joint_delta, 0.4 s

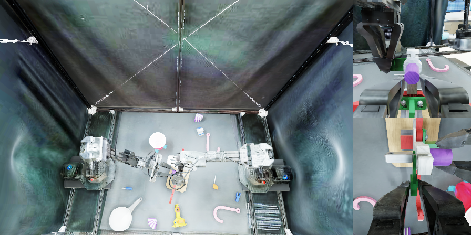R joints -2 18 -7 0 78 -77, 17 -24 145, 0 1 -100, 25 97 1, 9. L joints 9 15 55 23 -72 -6, -17 22 135, -24 -97 -1, -97 24 -1, 19. Camera -219 16 1240, 44 -1 -90, 1 -100 1

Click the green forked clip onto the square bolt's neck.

R519502492500505503491 L501497501484508501490
